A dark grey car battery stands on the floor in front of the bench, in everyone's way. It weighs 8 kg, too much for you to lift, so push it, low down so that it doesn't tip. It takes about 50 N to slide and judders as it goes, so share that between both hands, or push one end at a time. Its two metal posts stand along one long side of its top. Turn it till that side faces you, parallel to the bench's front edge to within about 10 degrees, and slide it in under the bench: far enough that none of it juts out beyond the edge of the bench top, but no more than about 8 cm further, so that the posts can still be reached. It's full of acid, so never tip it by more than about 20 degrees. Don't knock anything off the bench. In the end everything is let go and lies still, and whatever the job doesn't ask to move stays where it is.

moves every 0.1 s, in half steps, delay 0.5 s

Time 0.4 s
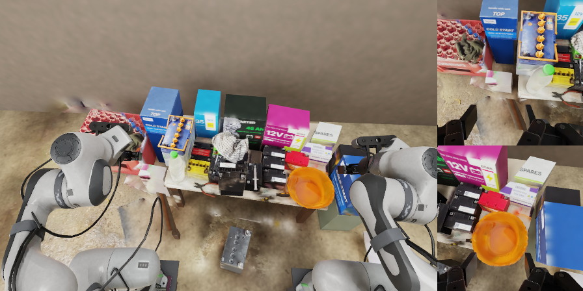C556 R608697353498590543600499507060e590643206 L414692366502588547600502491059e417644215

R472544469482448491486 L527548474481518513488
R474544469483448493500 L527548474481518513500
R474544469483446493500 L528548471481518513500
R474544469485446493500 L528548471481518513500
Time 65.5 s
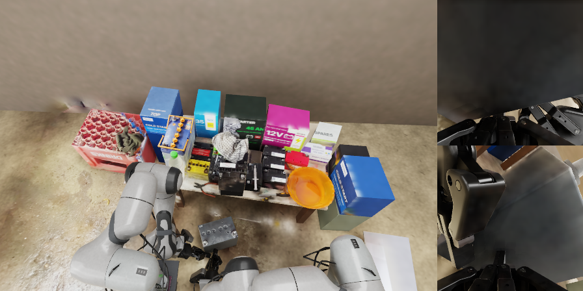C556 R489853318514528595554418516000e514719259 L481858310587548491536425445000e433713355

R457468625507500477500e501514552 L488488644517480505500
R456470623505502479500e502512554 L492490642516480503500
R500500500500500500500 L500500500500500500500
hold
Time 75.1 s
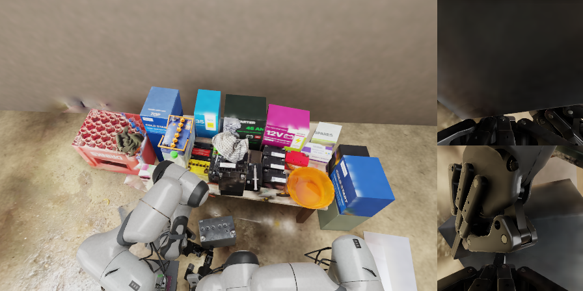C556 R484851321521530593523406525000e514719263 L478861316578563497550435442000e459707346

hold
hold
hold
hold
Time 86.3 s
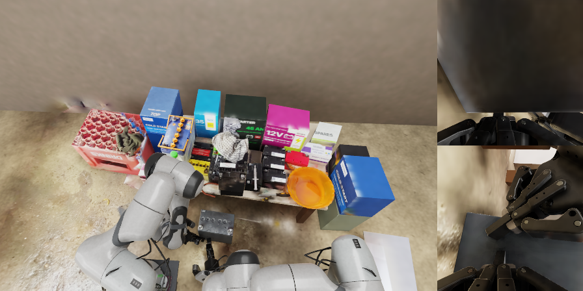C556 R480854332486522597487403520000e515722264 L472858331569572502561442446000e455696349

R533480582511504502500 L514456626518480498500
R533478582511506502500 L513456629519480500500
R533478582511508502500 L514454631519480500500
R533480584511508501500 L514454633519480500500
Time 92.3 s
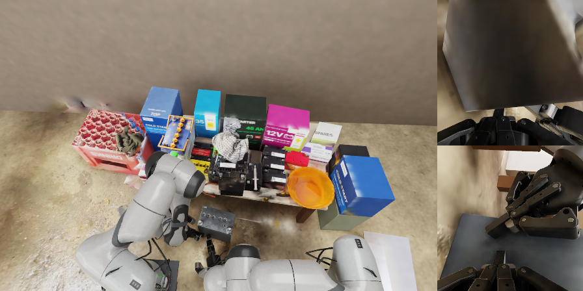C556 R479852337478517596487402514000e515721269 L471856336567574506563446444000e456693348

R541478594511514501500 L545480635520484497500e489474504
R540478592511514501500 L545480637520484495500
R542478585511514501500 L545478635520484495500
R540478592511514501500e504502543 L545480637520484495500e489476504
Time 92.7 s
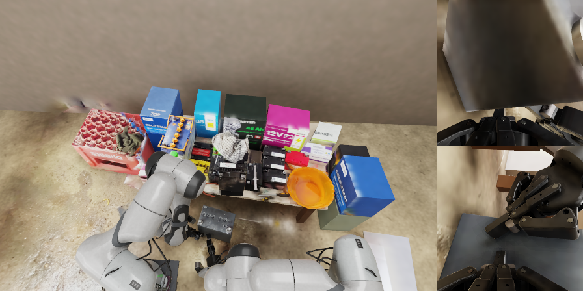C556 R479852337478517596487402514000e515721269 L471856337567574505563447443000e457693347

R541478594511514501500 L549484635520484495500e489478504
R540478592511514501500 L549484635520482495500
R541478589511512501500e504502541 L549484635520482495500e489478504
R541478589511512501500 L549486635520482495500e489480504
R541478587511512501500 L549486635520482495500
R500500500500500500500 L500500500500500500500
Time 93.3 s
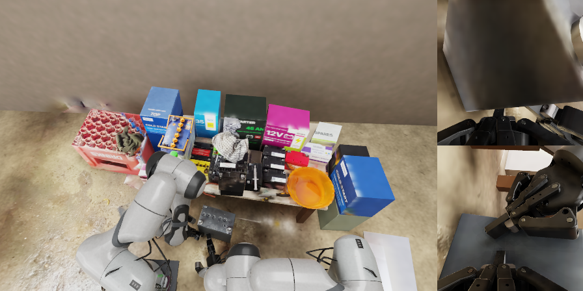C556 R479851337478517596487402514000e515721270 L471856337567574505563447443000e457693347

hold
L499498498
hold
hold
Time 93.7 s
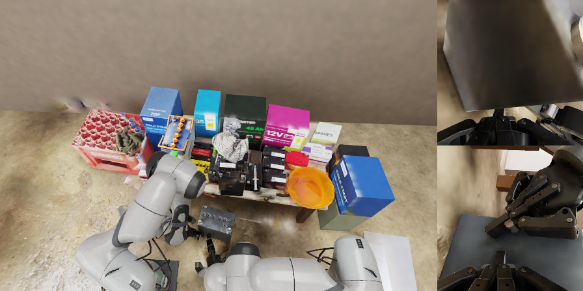C556 R479851337478517596487402514000e515721270 L471856337567574505563447443000e457693347

R494500494 L492492494500510506500
R487500492499498498500 L486488490500518513500
R475504496498496501500 L478488493501526521500
R468506498497496503500 L472486497502532525500
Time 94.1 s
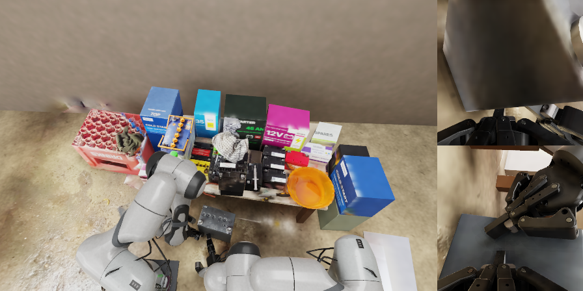C556 R479851337478517596487402514000e515721271 L471856337567574505563447443000e457692347

R475510513498500505500 L480484505503528520500
R483512525498504505500 L487486513503522514500
R500510542499508504500 L495486527505508507500
R510508554499510504500 L502484544507498502500
R519504567503512503500 L505482557508490499500
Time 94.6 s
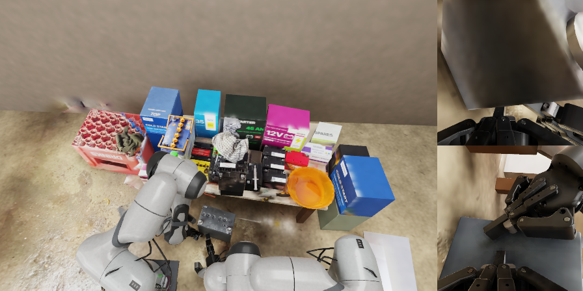C556 R478851337477517596488402514000e515721271 L470856337565576502561449439000e458692347

R527500577504514505500 L510478573510488499500
R533496584506516504500 L514476584511484496500
R540492590506518504500 L518474595513482495500
R544490591506520504500 L520472601515482495500
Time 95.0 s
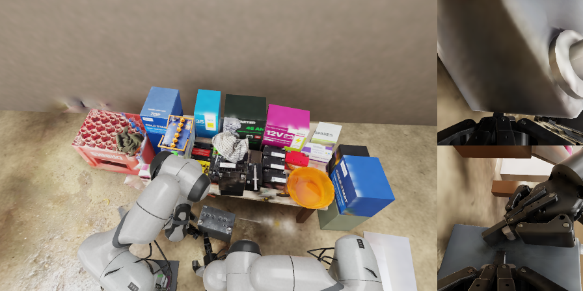C556 R475850338477516596490401514000e515721272 L469855337561579495556453431000e461689344

R548488589508522504500 L523472609516480492500
R548488589508522504500 L524472612516478492500
R549486587508522504500 L525472614516478492500
R549488587508522504500 L525474616517476494500
R551488586508520504500e507508538 L528476617517476494500e483478506
R551490592506520504500 L529478621519474493500
R552490594508520504500 L531480625519474493500
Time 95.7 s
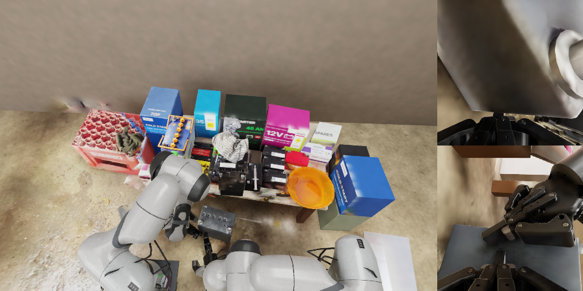C556 R475850339477516596491401515000e515721273 L469855338561579496556453431000e461689344

R553490592508520504500 L531478627519474493500
R553492592507520502500 L531478627519474493500e482480508
R553492592506520504500 L532480631519474493500
R554492594506520504500 L532478635519474493500
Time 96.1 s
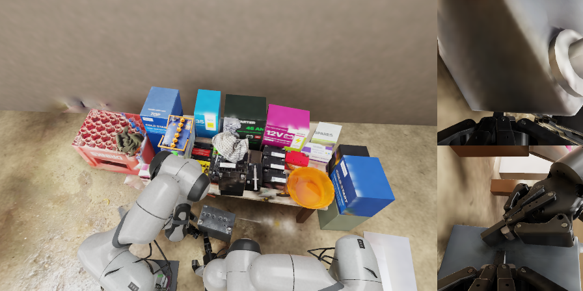C556 R475850339478516596492401515000e515721273 L469855338561579497557453432000e461689345

R555492593506520504500 L531476638521472493500
R555492591505520502500 L529474640521472493500
R556490589507520502500e506506536 L529474640521472493500e476478510
R557490590507520502500 L532478641521472493500
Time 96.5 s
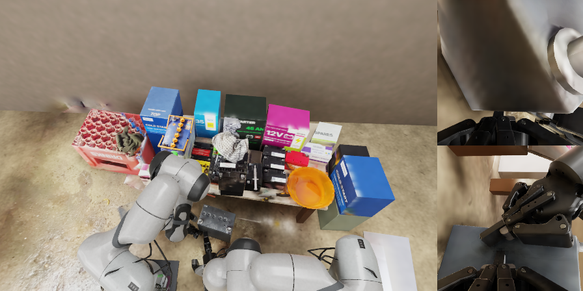C556 R475850339479516596493401515000e515721274 L469855339561579498558453433000e461689345

R556492589507520502500 L531478639520474491500
R557494592507518502500e508508535 L533478639520476491500
R555494593507518502500 L533478639520476491500
R556494595507518502500 L534478641520474491500
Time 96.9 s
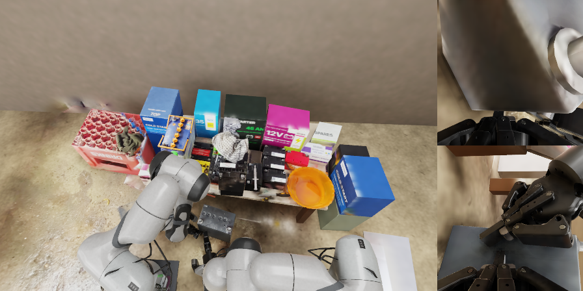C556 R475849340480517596494401516000e515721274 L469855339561579499559454434000e461689345

R555496593506518500500 L536480640520476491500e478484510
R556494589506518500500 L538484641520476491500
R557494586506518500500 L538484639520476491500
R558494582506518500500 L538484639520476491500
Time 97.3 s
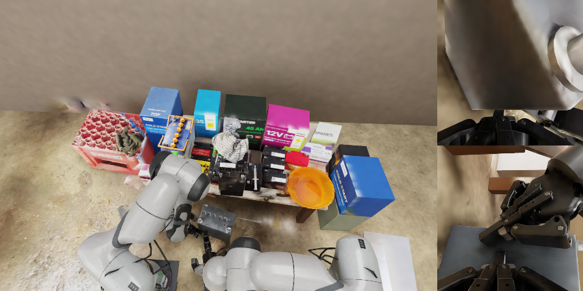C556 R475849340480516597495401516000e515720275 L469855340561579501561454435000e461689345

R557494580506518500500 L538482639520476491500
R558494577506518500500 L538482639520476491500
R558492575506518500500 L536482640521476493500
R558492575506518500500 L536480640521476493500
R559492573506518500500 L536480640521476493500
R558492571506518500500 L535480638521478493500
R558492571506518500500 L535480638520478491500
R558492571506518500500 L533478639520478491500
R560492568506518500500 L533478639520478491500
R500500500500500500500 L500500500500500500500
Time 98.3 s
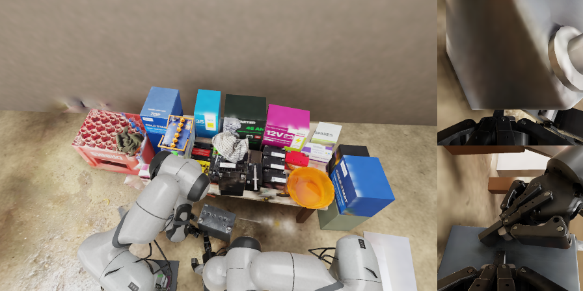C556 R475849340480516597495401516000e515720275 L469855340561579501561454436000e461689345

hold
L499498498
hold
R510494518501504502500 L506494517502494495500
R518490534503510501500 L512490534504486492500
R521490535503510501500 L512490536504486492500
R527488548503512503500 L517484549507484489500
R532484557504516505500 L519482561509482489500
R537484563504516505500 L521480567509480489500
R541482568504518505500 L522478575511480488500
R544480573504520505500 L524476581513480487500
R546480579506520504500 L524474587513480487500
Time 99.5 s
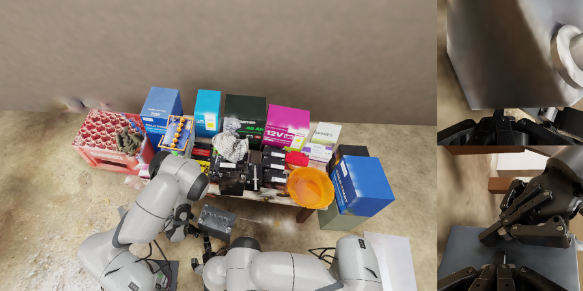C556 R475849340480516597495401516000e515720275 L469855340562578502561453437000e460689345

R550478582506522504500 L526472593514478487500
R553478587506522504500 L525470597515478488500
R500500500500500500500 L500500500500500500500
hold
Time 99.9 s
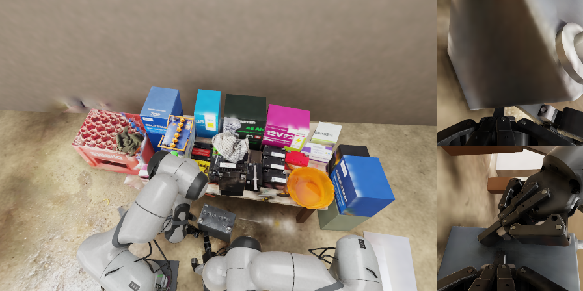C556 R475849340480516597496401516000e515720275 L469855340564577503562451439000e459690346

R499500498
hold
R507498508501502497500 L504498511500498500500
R512494517503502497500 L507496521502494499500
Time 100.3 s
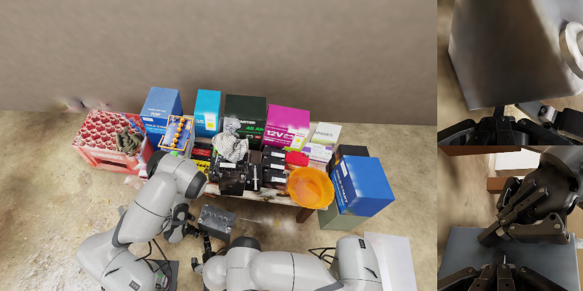C556 R475849341481517597498401516000e515720275 L470855340565575504562450440000e458691347

R517492526503504497500 L510492530504494499500
R523490535505506496500 L514490542505492496500
R527488541505508496500 L517488549505492496500
R531486546507508495500 L517486555507490495500
R532486548507508495500 L518486559507490495500
R535484553507510495500 L520484565509490495500
R537484557507510495500 L522482571509490495500
R540482560509510495500 L524482574509488495500
R541482564509512495500 L525480578511488494500
R544480567509512495500 L526480582510488492500
R544480567509512495500 L526480582510488492500
R544480567509512495500 L526480582510488492500
R544480567509512495500 L526480582510488492500
R544480567509512495500 L526480582510488492500
R544480567509512495500 L526480582510488492500
R544480567509512495500 L526480582510488492500
R544482567509512495500 L526480582510488492500
R544480567509512495500 L526480582510488492500
R544480567509512495500 L526480582510488492500
R544482567509512495500 L526480582511488494500
R544482567509512495500 L526480582511488494500
R544482567509512495500 L526480582511488494500
R543478570508514497500 L524476587512484492500
R543476574507514502500 L524472593513480489500
R544474578508516504500 L525470597513476489500
R545472580506518506500 L525470603514474487500
R545472580506518506500 L527468607516472486500
R543470589505518509500e503488539 L528468611516470486500
R543472593505518509500 L528470613519472487500
R544474591506518506500 L531472614517474488500
R544476591506518504500 L531472614517474488500e478482510
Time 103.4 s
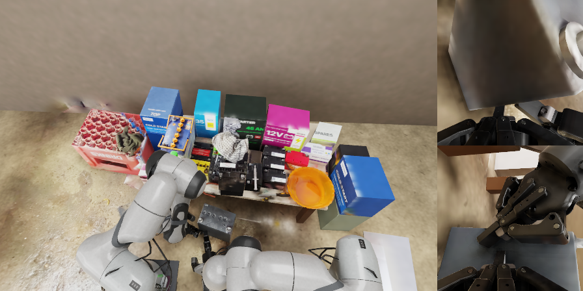C556 R475849341481517597498401517000e515720276 L470855340566575505562449441000e457691347

R547476592506518504500 L534474615519474487500
R546476590506518504500 L532472618519474487500e478482510
R546476590506518504500 L533474620519472487500
R548478596506518504500e505492539 L533472620519474489500
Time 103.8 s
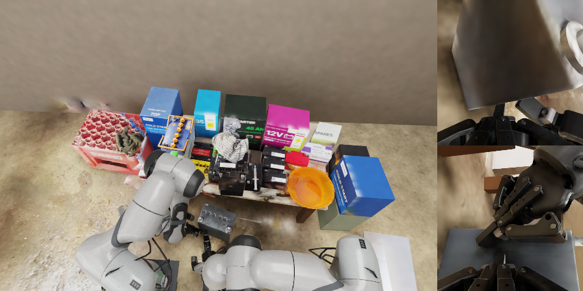C556 R475848341482517597502402517000e515720276 L470855341567574507564448443000e456691348

R547480600506518504500 L532472622519476489500
R549480597505518502500 L532470622519476489500e477480508
R549480597505518502500 L532470624519476489500
R550482595505518502500 L534472624519476489500
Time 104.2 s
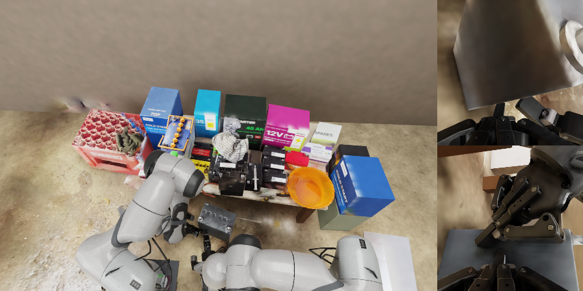C556 R475848342483517597503402518000e515719277 L470855341567574509565448444000e456691348

R550484597505518502500 L535470625519476489500e477480508
R550484597506518504500 L533470626519474489500
R551486599505518502500 L533470626519476489500
R551488599505518502500 L536470621519478489500
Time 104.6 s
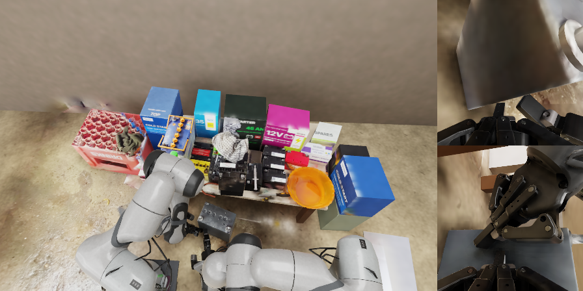C556 R475847343483517597505402518000e515719277 L470855342567573511566448445000e455691348

R552490594505516502500 L535470619519478489500e477480508
R553490592503518503500 L536470621519478489500
R552490590503518503500 L534468622519478489500
R553492592503516503500 L535470619519478489500
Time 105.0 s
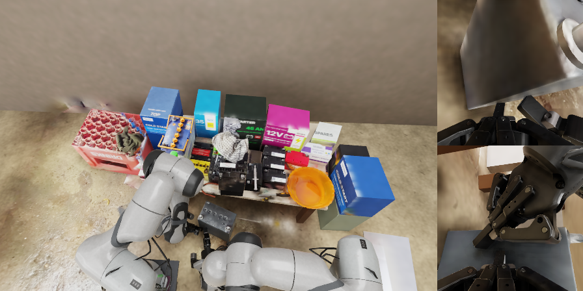C556 R475847344484517597506402518000e515718278 L470854344567573514567448447000e455691348

R555492591503516503500e509502537 L535468619519478489500
R555494593503518503500 L534466622519478489500
R556494595503518503500e510504541 L534464622519478489500
R556494595503518503500 L532462624521478488500
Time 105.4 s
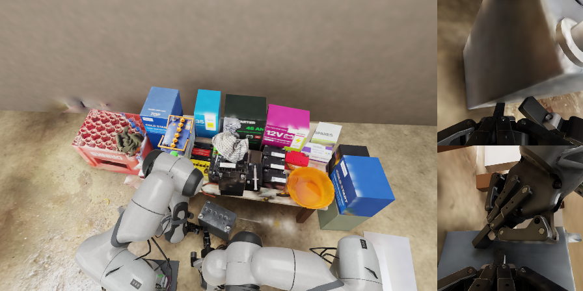C556 R475846345485517597508402518000e515718279 L470854346567573516568448448000e455691348

R557496592503518503500 L536464627521478488500e481476507
R559494592503518503500 L536464629521476488500
R559496585503518503500 L533460626521478488500e480474505
R560496589503518503500e509504539 L533460632521476488500e479474505
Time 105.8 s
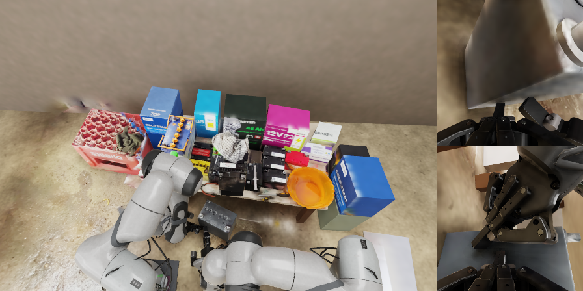C556 R474846346485517597509402518000e515718279 L470854346567572517568448449000e454691349

R560498594503518503500 L530458629521474488500
R561498591503518503500 L527454628521476488500
R561498591503516503500 L528454630521474488500e477468506
R563498590503518503500 L529454634521474488500
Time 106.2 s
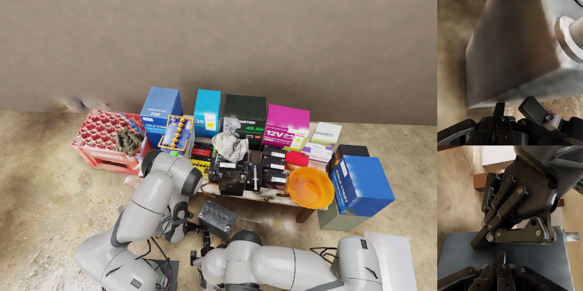C556 R474846346485517597510402519000e515718280 L470854347567572517569448449000e454691349

R563498584505516502500 L532456635523474488500e479472505
R564498581504516501500 L534460634521474488500
R564498580504516501500e507506533 L534462636522474490500e481476507
R564500581504516501500 L536466636522474490500
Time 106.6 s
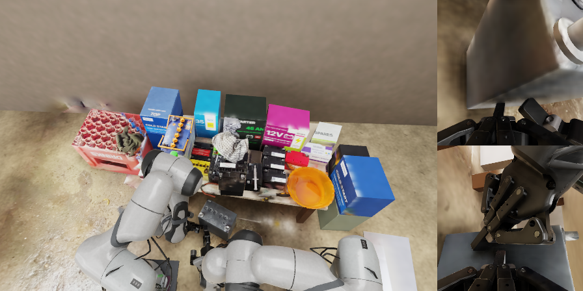C556 R474846347486517598512402519000e515718280 L470854347567572519569448450000e454691349

R564500580504516501500 L540468639522476490500e483480506
R563500578504516501500 L541472638522476490500
R563500573504516499500e509506531 L541472636522480490500
R563500578504516499500 L540470634522480490500
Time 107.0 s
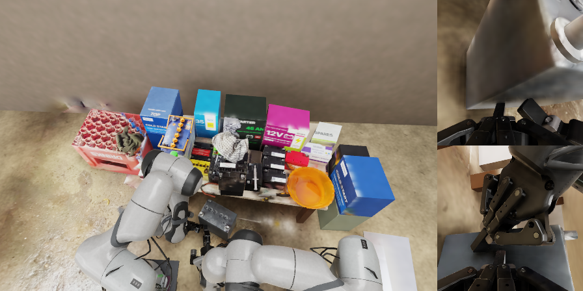C556 R474846347486517598513403519000e515718280 L471854348568571519569448450000e454691349

R562500576504516499500 L538470633522480490500
R564500575504516501500 L536466634522478490500
R563500573504516501500 L536464634522480490500
R565500573504516501500 L532460635522478490500
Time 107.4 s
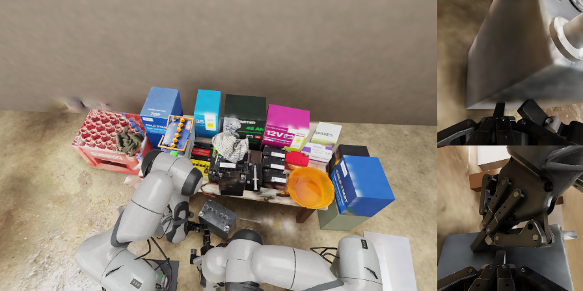C556 R475845348486517598513403519000e515717280 L471854348567571521570448451000e454691349

R566500575504516501500 L534460634521478488500
R565502577503516501500 L534460636521478488500e479476507
R565502577503516501500 L536462636521478488500
R566502575504516501500 L536462636521478488500
R565502573504516499500 L534460636521480488500e481476507
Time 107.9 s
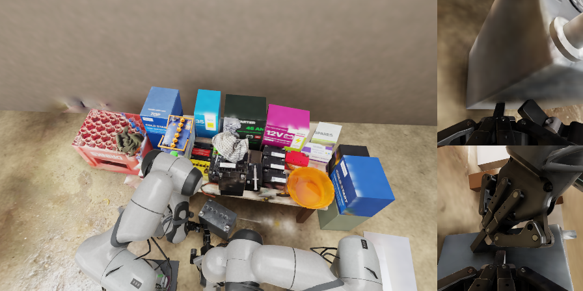C556 R475845348486517598514403518000e515717280 L471854349567571522571448452000e454691349

R565502573504516499500 L536464636521480488500
R566502568504516499500e509506531 L538462635521480488500e481478507
R565502571504516499500 L538464635521480488500
R566504575504516499500 L536462634521480488500
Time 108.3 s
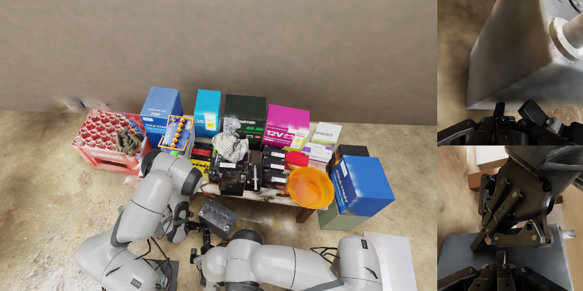C556 R475845348486517598514403518000e515717281 L471854349567571522571448452000e454691349

R565506573502516499500 L535460632521480488500e479476507
R567504572503516501500 L536458634523478488500
R567504572503516501500 L536458634521478488500
R567504570503516501500 L536458634523478488500
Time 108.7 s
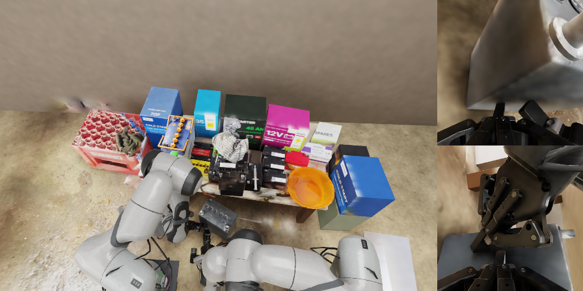C556 R475845349486516598515403518000e515717281 L471854350567571523571448452000e454691349

R567506572502516499500 L535458632523480488500
R568506568504516499500 L538460633523480488500e481478507
R568506568504516499500 L540462634521480488500
R567506566502514499500 L539462632521480488500
R567506566502514499500 L542464634521480488500e481482507
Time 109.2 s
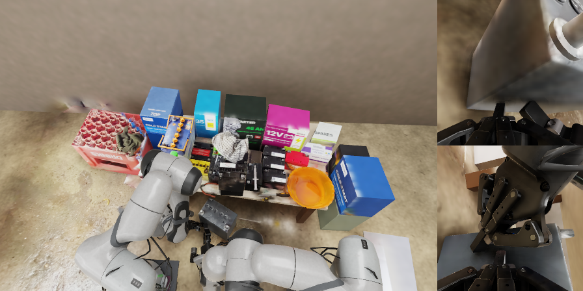C556 R475845349487516598515403518000e515717281 L471853350567570524572448453000e453691349

R567506566502514499500 L545468635521480488500
R567506566504514499500e508508529 L542466634521480488500
R567506572504514499500e509510531 L542466634521480488500
R566508575502514499500 L542466634521482488500
R566508575502514499500 L545466635521482488500e481484507
R566508575502514499500 L546468634521482488500
R565508573502514499500 L545468635521482488500
R567508572502514499500 L544468633521482488500
R567508570502514499500 L544466633521482488500
R500500500500500500500 L500500500500500500500
hold
R499500498 L499498498
hold
R496506489499492504500 L490504491494508508500
R492514477498484507500 L479508482491514516500
R490526478495482510500 L478512484490516520500
R495538480491482511500 L481510488491514522500
R495548487489484510500 L487506492493508522500
R497556492486486509500 L490504495494504519500
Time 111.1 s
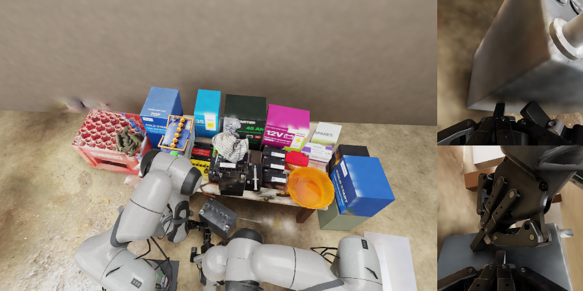C556 R475845350487516598516403518000e515717281 L471853351567570525572448454000e453691349

R496558495486488507500 L488504496495500517500
R494560496484490508500 L484504497497496516500
R493562498482492508500 L483504500500492513500
R492564503482496508500 L484502501501490510500
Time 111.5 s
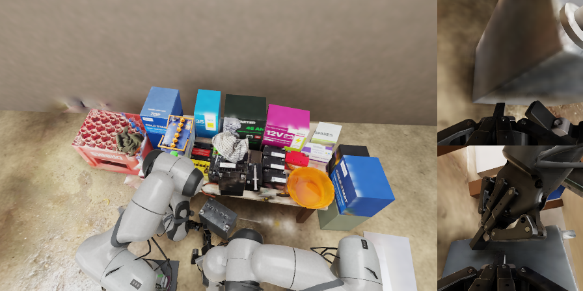C556 R474846348480517597519404521000e515718281 L469855350563575519572452449000e455691348

R500552513484500510500 L493498509504488505500
R506542523489504510500 L501496515506486498500
R512530530494506508500 L507492521507488495500
R516524533498506505500 L514488527508488493500
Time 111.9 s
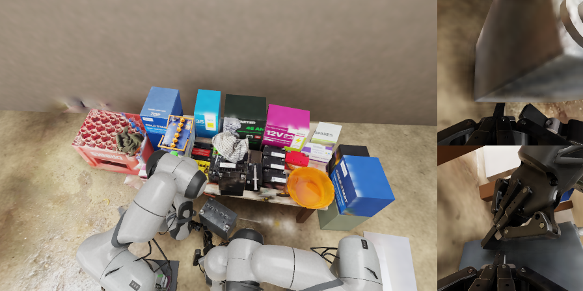C556 R474851347474521594522406527000e516719281 L469857350560578517573456448000e458690347

R520520533499508504500 L516486535509488490500
R527518541499510503500 L521482543511486490500
R528516545501510502500 L523480547511488490500
R532514550501512502500 L525478553513488489500
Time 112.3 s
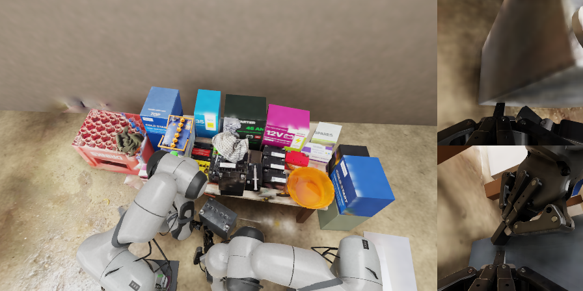C556 R474855349474525593526409531000e516721283 L469857352558578521575457450000e458690346

R536514555503512501500 L528476558513488489500
R540512560503514501500 L530474564514486487500
R543510563503516501500 L532472567515486488500
R546510567504516501500 L533470571516486486500
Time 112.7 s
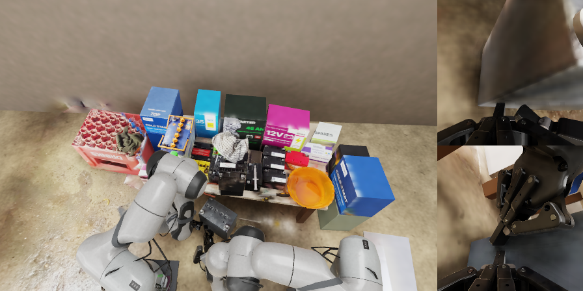C556 R474855350475525594528409532000e517721284 L469857352559577522576456452000e458690347

R550508572504518501500 L535468577516486486500
R551508573504518501500 L536468579516486486500
R551508573504518501500 L536468579517488488500
R551508573504518501500 L536468579517488488500
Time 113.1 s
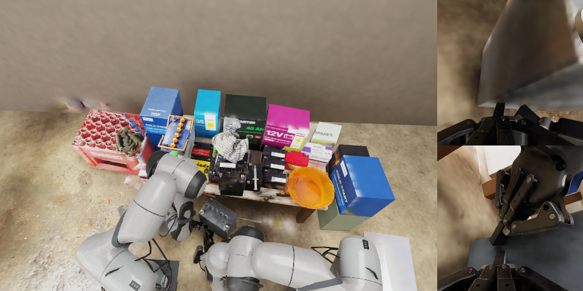C556 R474855350475525594529410532000e517721284 L469857352560577523576455452000e458691347

R551508573504518501500 L536468579517488488500
R551508573504518501500 L536468579517488488500
R551508573504518501500 L536468579517488488500
R551508573504518501500 L536468579517488488500
